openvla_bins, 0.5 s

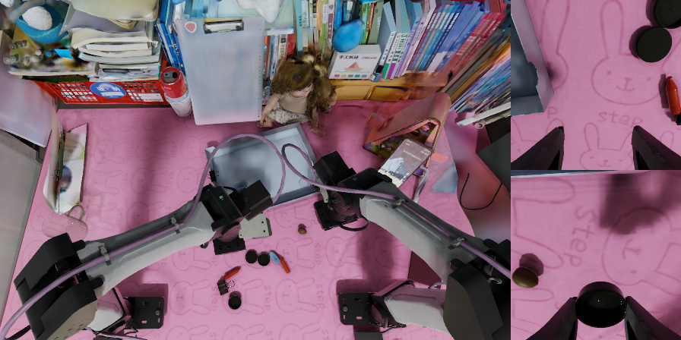R 193 124 773, 0 37 93, 96 -27 11, 31. L -63 160 731, -1 37 93, 18 91 -36, 44. Camera 822, 0 -37 -93

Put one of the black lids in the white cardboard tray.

122 121 129 128 128 128 50 128 128 128 128 128 128 127
